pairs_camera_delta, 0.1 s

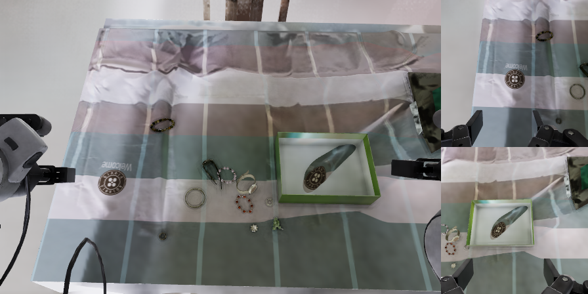R 365 39 627, 0 2 100, 100 3 0, 88. L -337 58 679, 0 11 99, 100 0 0, 65. Camera 964, 0 -48 -88

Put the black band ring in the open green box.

L: position x=+33 y=+21 z=+33 rotation rx=-2.8 ry=+0.7 rz=-1.0 grip=-25
